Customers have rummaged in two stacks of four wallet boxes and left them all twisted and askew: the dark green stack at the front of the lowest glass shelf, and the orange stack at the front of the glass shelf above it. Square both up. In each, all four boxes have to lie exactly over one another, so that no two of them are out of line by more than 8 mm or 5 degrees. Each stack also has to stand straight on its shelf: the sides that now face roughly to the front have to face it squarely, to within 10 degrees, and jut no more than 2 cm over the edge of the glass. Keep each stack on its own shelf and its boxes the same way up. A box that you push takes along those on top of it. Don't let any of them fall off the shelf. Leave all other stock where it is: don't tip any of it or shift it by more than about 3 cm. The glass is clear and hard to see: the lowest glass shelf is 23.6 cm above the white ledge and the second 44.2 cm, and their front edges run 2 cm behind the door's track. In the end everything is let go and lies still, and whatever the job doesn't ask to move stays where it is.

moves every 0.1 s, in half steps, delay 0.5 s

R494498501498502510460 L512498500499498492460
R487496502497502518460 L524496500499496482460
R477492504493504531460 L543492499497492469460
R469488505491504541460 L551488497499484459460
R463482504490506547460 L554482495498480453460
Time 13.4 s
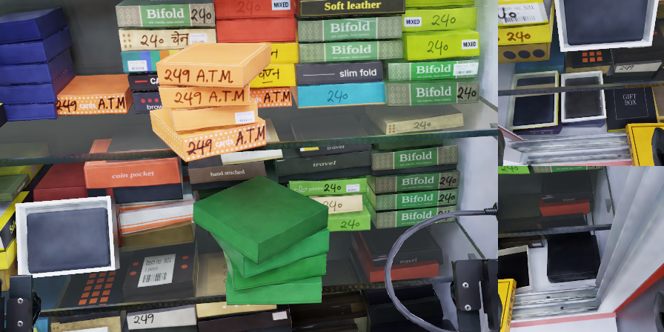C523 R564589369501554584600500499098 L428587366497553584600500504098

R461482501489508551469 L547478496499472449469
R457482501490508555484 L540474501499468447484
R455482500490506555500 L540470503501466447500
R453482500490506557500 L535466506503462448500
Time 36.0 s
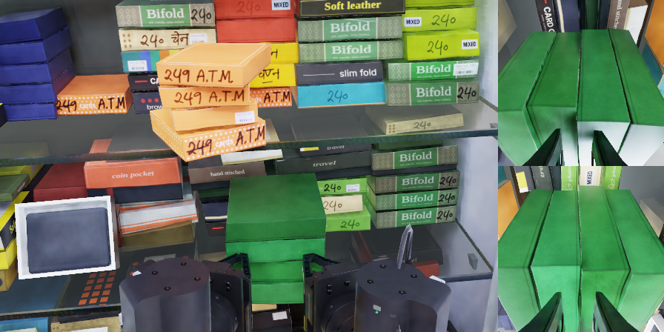C523 R514588383474500596500600500021 L494589386530504595501400504022

R495508493 L498498487
R495508483 L496500485
R499534480 L496526485
R503566480 L494556487
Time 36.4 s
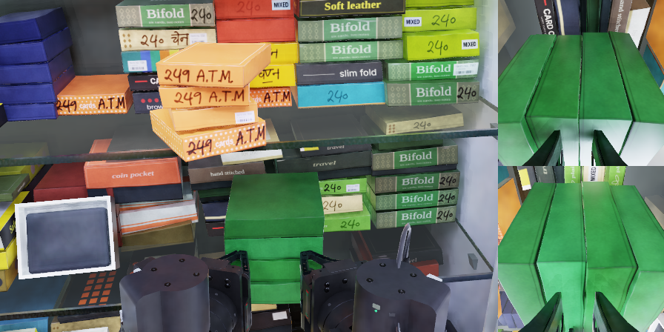C523 R514587384473499596498600501021 L494590387530504595501400504022

R511564496 L494556497
R508540510 L494534509
R511506530 L501506516
R513504545 L504498515
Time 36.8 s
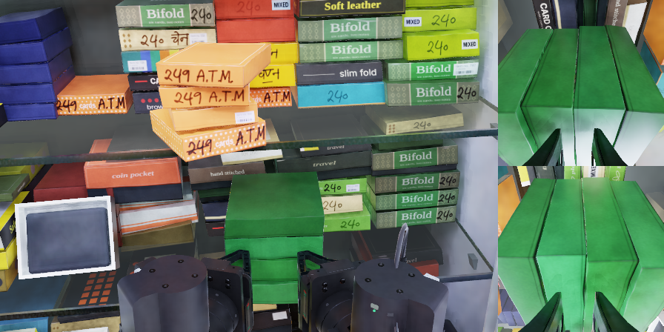C523 R512587382470499596498600501021 L495589385532503595500400503022

R506504534 L504498511
R501504527502494502500 L507494509
R499500520502492502500 L508490512
R497500516502492502500 L505488517
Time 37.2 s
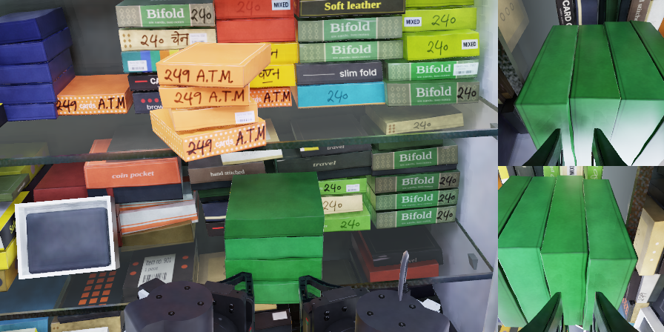C523 R514594383473500596499600500021 L495596385531505595502400505022

R494500509502494502500 L502486523507500497500
R492498501502494502500 L499484520507500497500
R494496499502494502500 L502484514507502497500
R496496501503496505500 L503484509507502497500
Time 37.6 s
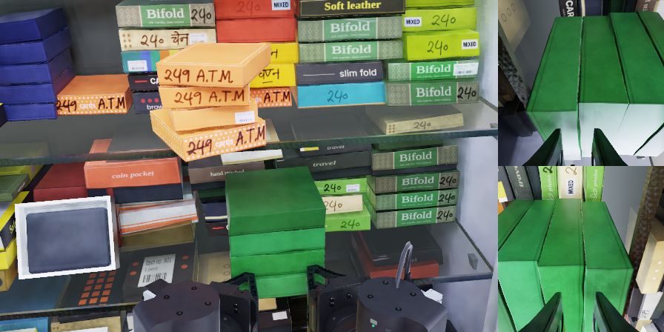C523 R517595389474500597499600500021 L497598386531506595503400505022

R497496504 L501484508504502499500
R497496495 L500484502
R498498489 L499486496
R499500482 L498488487
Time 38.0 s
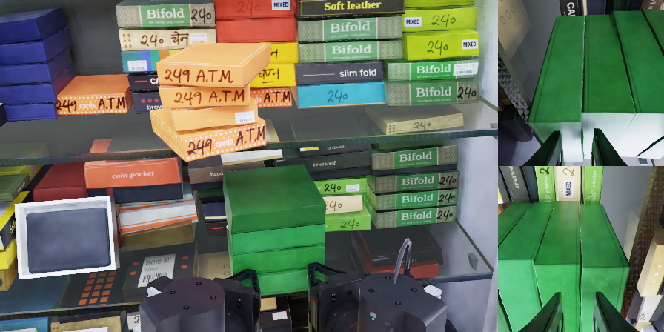C523 R517596390473500596500600499021 L497598389530506595503400505022

R501504480 L499488484
R505508481 L497490481
R508516489496504497500 L494494489
R507524495495504495500 L490498496
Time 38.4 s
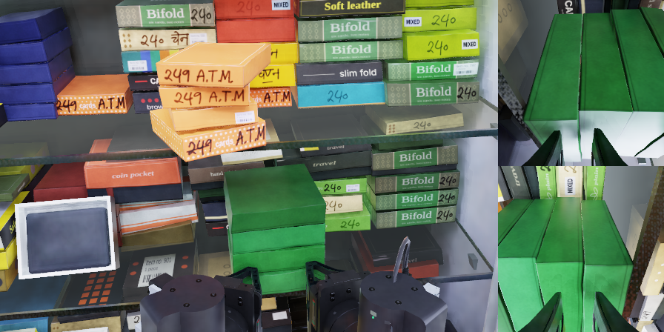C523 R516595390472500596499600500021 L497597389530505595503400505022

R506526499493504495500 L490500498
R504524499495504495500 L490500498
R504522499495504495500 L492500499
R504520499496504497500 L492500499
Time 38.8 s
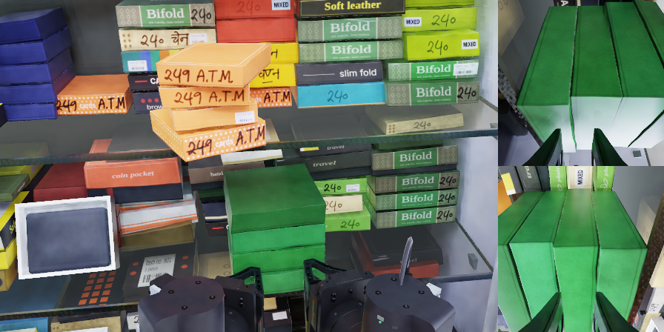C523 R515592387470496595496600503021 L498596387532504595502400504022

R504520499 L494502499
R504516499 L496504499
R502508500 L496506499
L498506500
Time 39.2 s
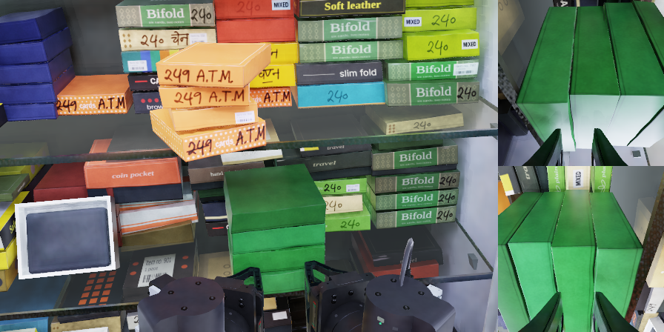C523 R516593387471497596497600502021 L498596387531504595502400504022

L498504500
hold
hold
hold
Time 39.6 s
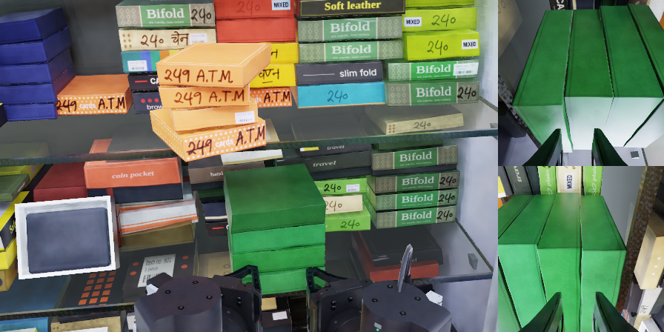C523 R516596387472499596499600500021 L497595387531504595502400503022

hold
hold
R520476491490488496478 L486480487491504503478
R539456484481478491478 L472460475483506505478
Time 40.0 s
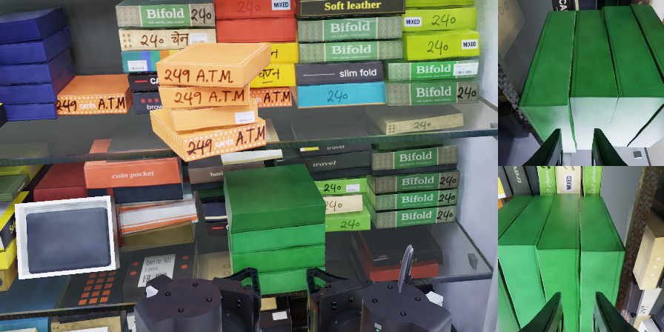C523 R516596387472500596499600500021 L497596387531504595503400503022

R555434477473470489493 L462442463474508508493
R546432469468460486500 L460436461470510509500
R527464462459448481500 L460460461462512518500
R515490458450442475500 L460484459455512525500
R508490453449436479500 L459490458453512526500
R503478446452432484500 L455488454453512524500
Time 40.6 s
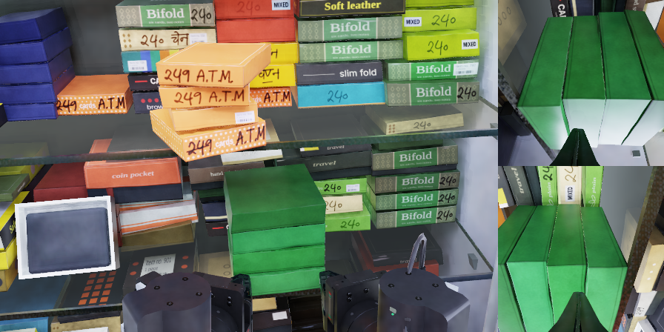C523 R525587387472501596499600499000 L493589383532506595502400506000

R483490446467440492500 L465506466464508520500
R460502448480450499500 L480526476473506516500
R449516455489460502500 L492540486480504513500
R465502466496476501500 L497532493486502508500
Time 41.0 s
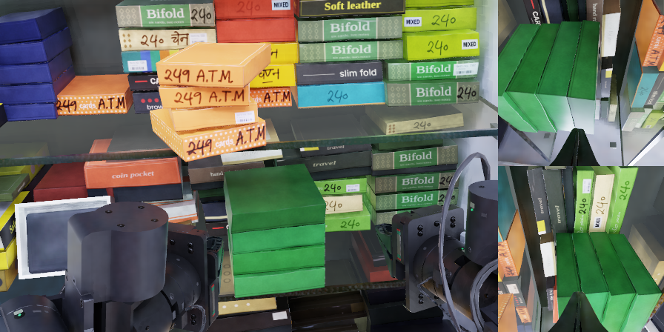C523 R537577386466517593507599485000 L487576379536516592505401516000

R477492478502484500500 L498516498491500505500
R484488485504490501500 L498510500494500501500
R490486490504492501500 L500506500
R495488495
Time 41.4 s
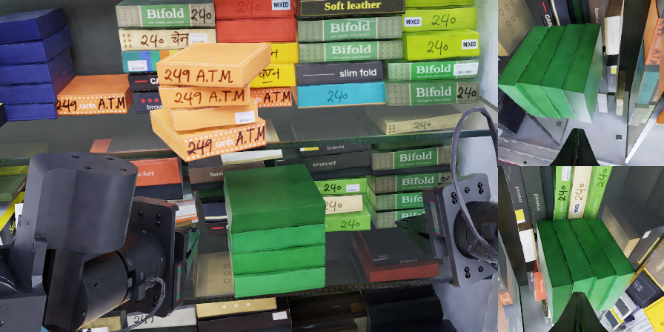C523 R539576383449536579517593469000 L482573373539531587513405528000

R498490498
R500496498 L500494500
R502500502 L500492500
R504502503 L500492500
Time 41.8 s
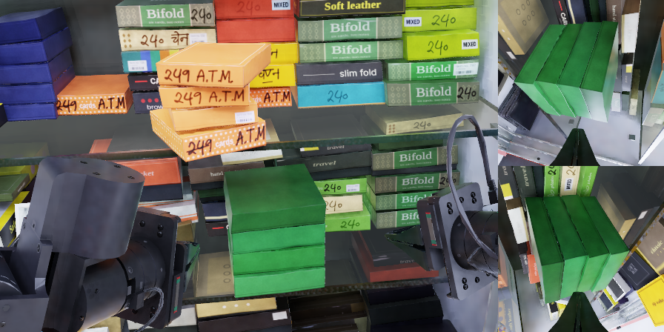C523 R537576380445536575518593469000 L482575373538535586515406531000

R504502503 L500492500
R504502503 L500494500
R502502502 L500496500
R502502502
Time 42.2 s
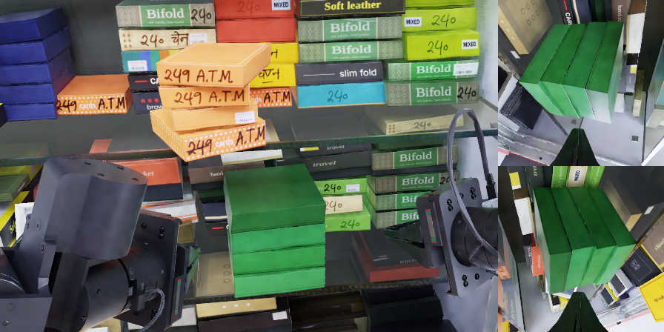C523 R536574379443534575519594472000 L482576373538536585515407532000

R504502503
R504502503
R502502502
hold
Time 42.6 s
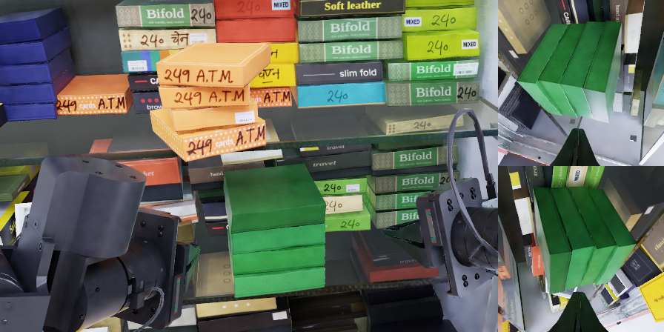C523 R536574379443534575519594472000 L482575373538535585514406532000

hold
R504502503
R492514523504502503500 L505510527502504498500
R480528543507500505500 L511526553502510498500
R477534551507500505500 L516536562504514501500
R479530561511502506500 L534552563504524503500
R482518570517506505500 L544552564504532501500
R482518566517504505500 L540542560506530499500
R480520568519504507500 L540538562508532499500
R480516570521504508500 L544538562509534497500
R479514563519504507500 L535532557509530497500
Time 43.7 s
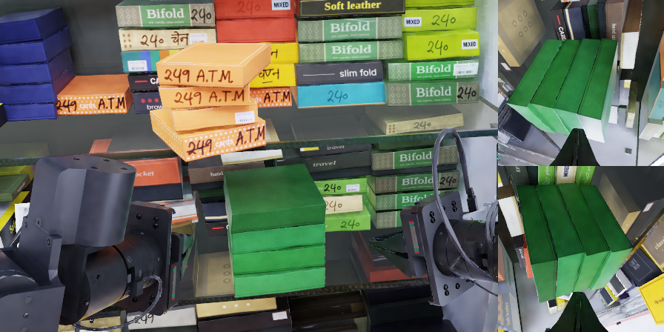C523 R533580383441534573517594471000 L480577381537533587512406531000

R477510563521504508500 L536534559511530496500
R477510565523504508500 L536536561511530496500
R478512559521502508500 L531536556511526496500
R477502541517502505500 L535524534509520497500
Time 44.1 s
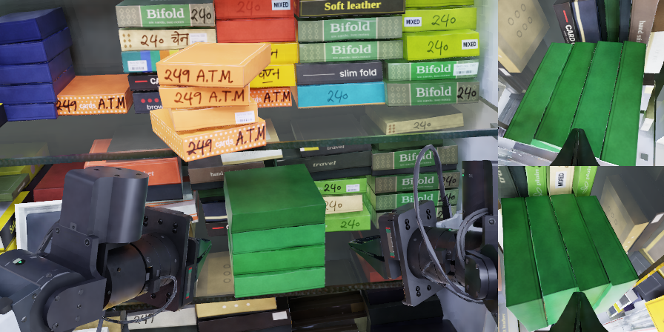C523 R528588394440530574514595473000 L484586394546534582516406530000

R474484520516502503500 L541508511508516499500
R473476503516502503500 L539500495508512499500
R475486494510502502500 L539502488504508501500
R484490487508502501500 L527504484502506500500
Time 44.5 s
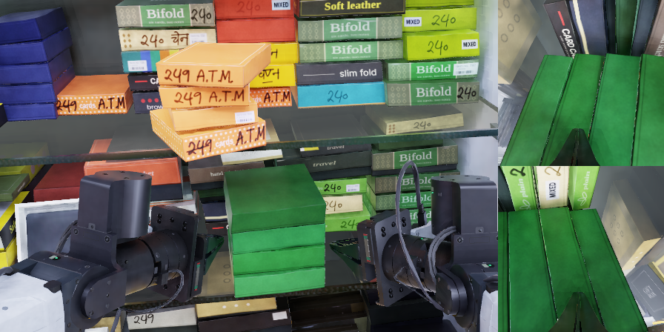C523 R524593402439525575511597477000 L487591404553531579516405527000

R484490477508498501500 L526506476502508500500
R483492471506494503500 L526506470500512498500
R481492466506490503500 L525506464500512498500
R479492468504488503500 L522506465500512498500
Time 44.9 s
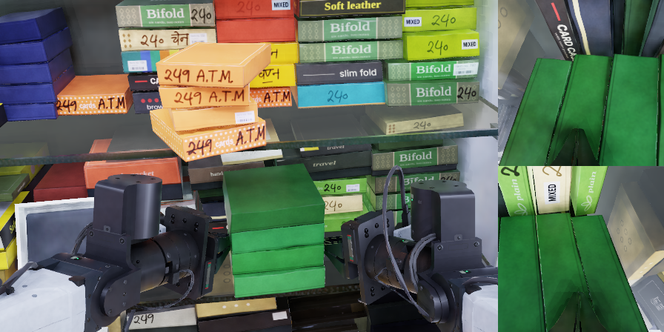C523 R521594406441521578510598481000 L490593407556529578517404523000

R479494470504488503500 L522506467498512498500
R497494481504488503500 L502508478498512498500
R516496491504488503500 L480508486498512498500
R519498463506490503522 L481510458503506496522
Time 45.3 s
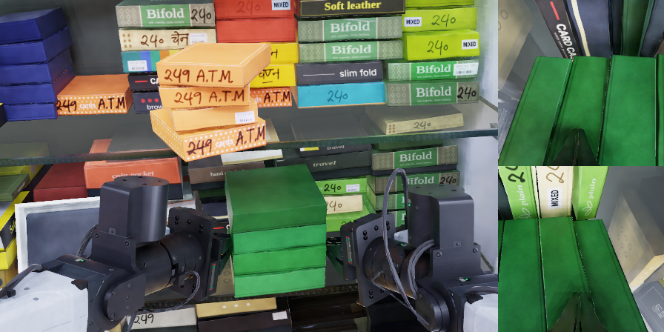C523 R522593405444521580510598482000 L491593406554528579517404523000

R515502436510496504522 L483518432505498497522
R504506419510498502516 L496522418507494497516
R499510415510504504500 L497520422509482495500
R497516422507508505500 L494522430509472493500
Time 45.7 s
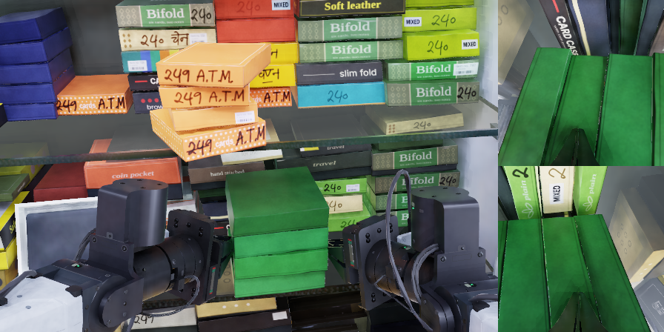C523 R523593403443520580509598482000 L491592404556527578517404522000

R483530448505516507500 L505530460514458492500
R475532479507526509500 L510528492518448489500
R466532510508532512500 L514522523523438486500
R471526527514542513500 L516520535523434484500
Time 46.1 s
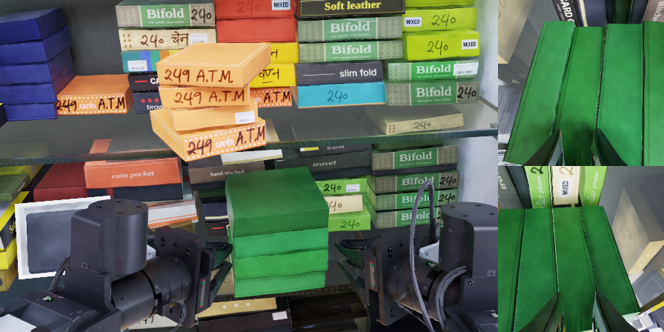C523 R526591394443513581507599489021 L490592393558522579515403517021

R498502544516540511500 L499502540521448483500
R521482554514534511500 L481488541515464484500
R537468555514528511500 L466474533513476486500
R523468543512516510500 L476486520507486493500
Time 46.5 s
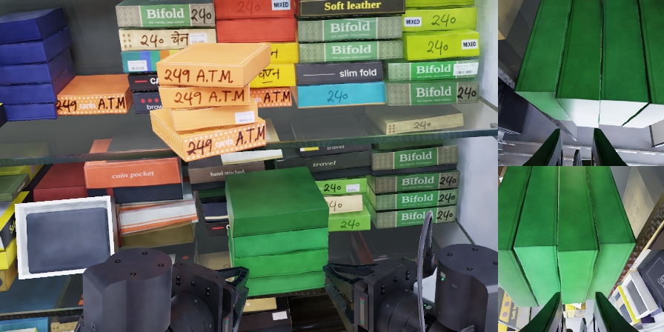C523 R519593383442507582504600494021 L496594383550514586510401510022

R510470524511506508500 L491500517502494500500
R505474515511504506500 L495508519
R503474507509502506500 L497510520
R502476502508500503500 L499506516
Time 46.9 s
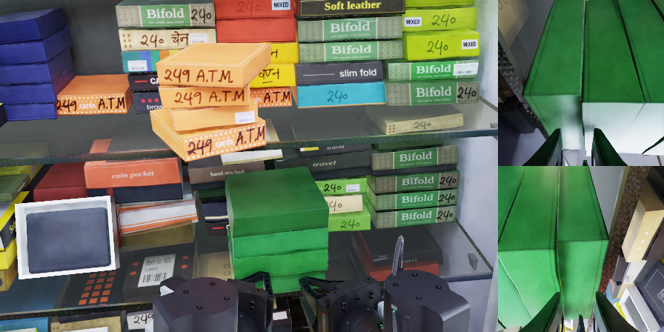C523 R516599390455505589501600495021 L499596389529504595502400504022

R504478503508500503500 L502506513
R503480505506500503500 L502508513
R502480488506500503500 L503508496
R500482474506500503500 L503508480
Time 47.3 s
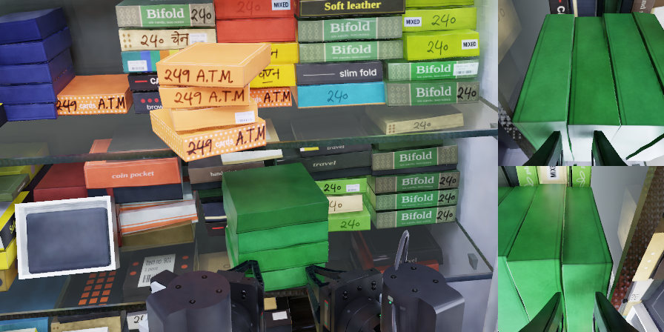C523 R516598393457503590500600497021 L497596391526503596500400503022

R526458466493492495479 L484482463486506508479
R553446464476486486479 L460456452475512514479
R573436468463478477492 L438436449465514516492
R560452458452466471500 L436442446455518523500
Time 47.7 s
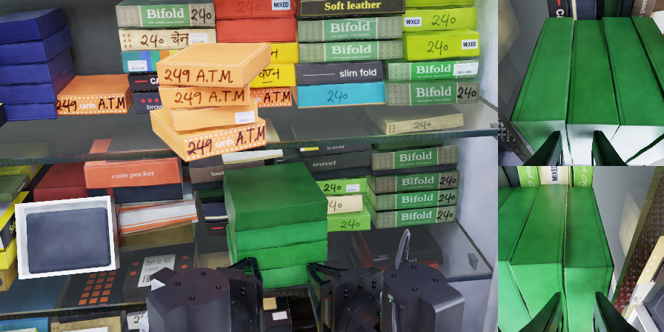C523 R517598393458502591499600497021 L497595392526502597500400502022

R541484450440454469500 L442482445446522533500
R528508446430446470500 L449514444438526542500
R499532449442452482500 L467546458447522537500
R470544448458458495500 L485566469458516529500
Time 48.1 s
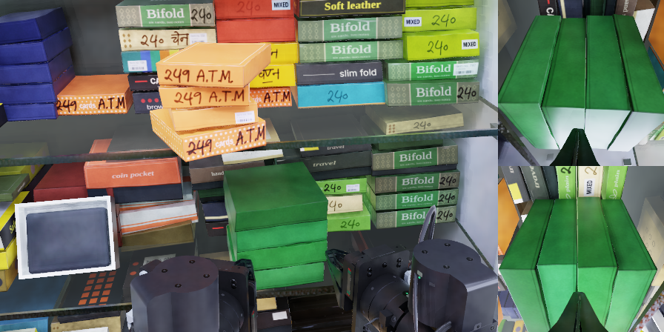C523 R525584390460499591499600500000 L494586387529504596499400505000

R453560453471464503500 L503580480470512523500
R469544468481478503500 L506566489477508518500
R479526480489486502500 L503546494486504512500
R486520485494490501500 L503536496488504508500
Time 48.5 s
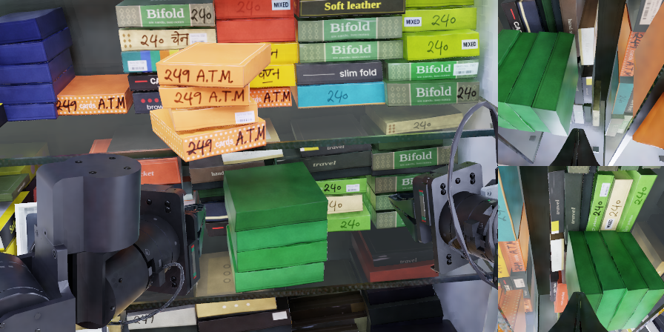C523 R541569389458522588515597483000 L482566380535517592502402517000

R491516492496492501500 L502526498493502505500
R494512497 L502520500
R498508500 L502512500
L500504502
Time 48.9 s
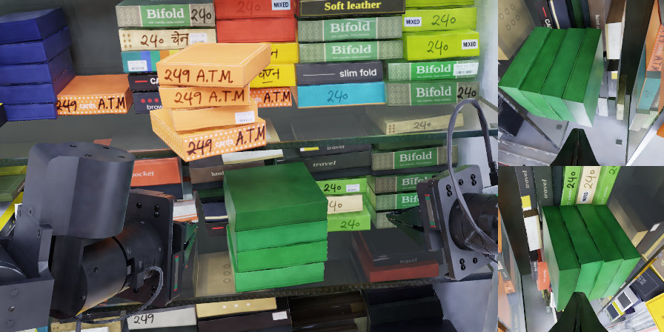C523 R538573384447533578518594472000 L481572377538531587512405529000

hold
hold
hold
hold
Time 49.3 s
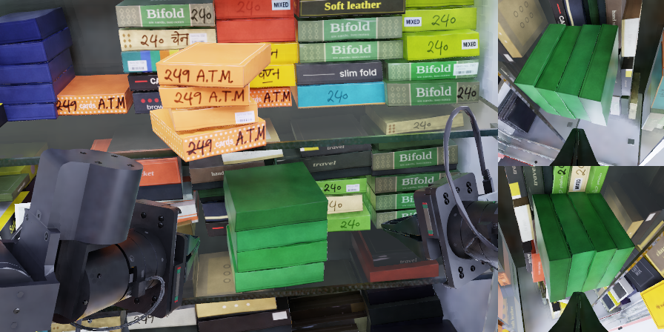C523 R537575383444535575519594471000 L482575376538535585514406532000

R490474496502502500500 L490474496504500499500
R479450490504502503500 L481450491507500497500
R463410481507502505500 L469412480509500495500
R458380474511506508500 L458376472513500494500
R456368472510510510500 L453364469515502495500
R461374477508514512500 L451376469514502500500
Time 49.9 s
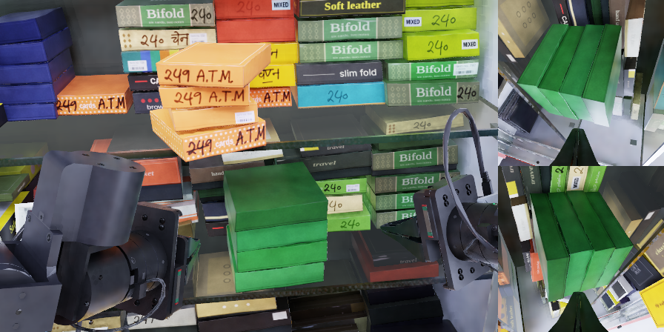C523 R536575383443535575519594471000 L482576377538535585515407532000

R466384484504518513500 L453390469511502504500
R471388491500522512500 L457396468509504506500
R475388494500524512500 L457396468509504506500
R477386494502526511500 L457396466507504505500
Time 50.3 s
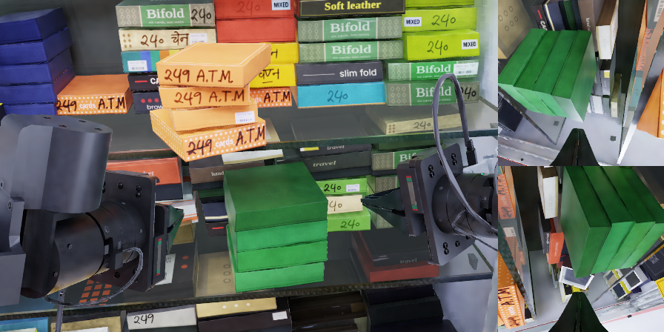C523 R528561378438529573519596479000 L477562374539529587509404528000

R499430506499528508500 L474436473503506507500
R520472516495530503500 L491480482499508508500
R536506525492530501500 L506518491494508511500
R528508515494520501500 L507518495494506509500
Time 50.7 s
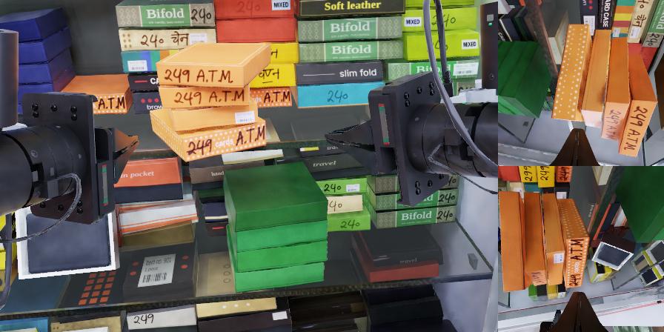C523 R516538370432519571514598487000 L467538370538519591504402518000

R521498508498514502500 L507508495499506506500
R515496505500510502500 L505504497499504506500
R511494504500508502500 L504500499
R508492499
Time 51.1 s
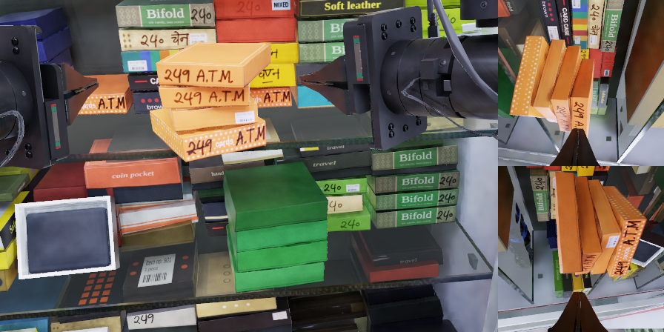C523 R513529370437517575511598486000 L463529367538516591504401516000

R504492499 L502494498
R502496498 L498492498
L497492495
L496494497
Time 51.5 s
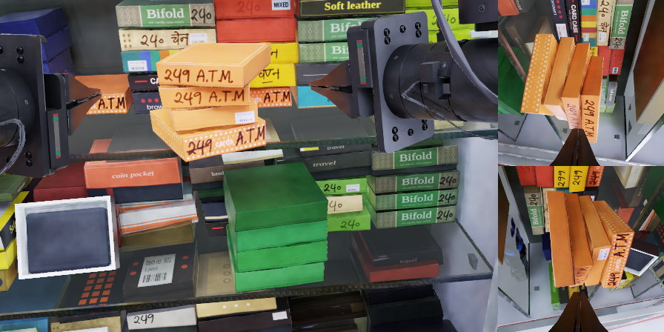C523 R515530371440519578510598484000 L464531367538519590507402517000

L496496499
L496496499
L496498499
hold
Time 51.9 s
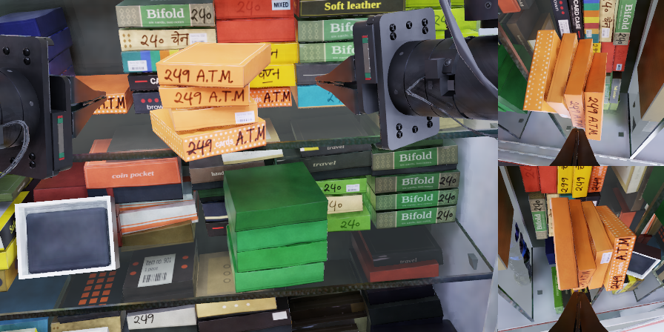C523 R516529371441518579509598485000 L465531367540520590509402518000

R489502529500500502522 L505500527501508496522
R480506557497500506522 L514502557497516491522
R479506563497500506516 L524504561497522491516
R464512577495498507500 L557506567497542491500
R459510582495496507500 L569508573497550491500
R468504570499496508500 L554502562499542492500
R469502572498498510500 L552500564500542490500
R469500574500498510500 L550498565500542490500
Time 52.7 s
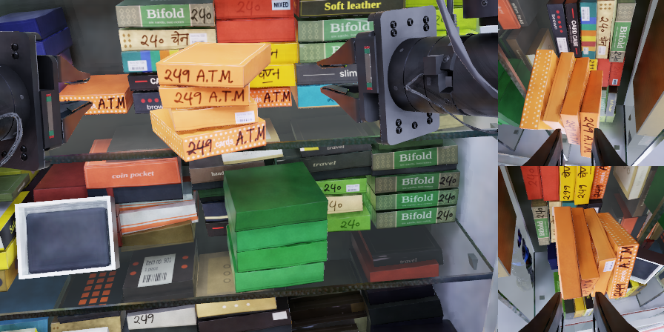C523 R517529375443517581508598484021 L460530371535519592505402518021

R475492563502498511500 L539494555502536490500
R469492547503498509500 L542486526505526493500
R465488526503498507500 L544478493511518496500
R469482515505498507500 L535472476513512496500
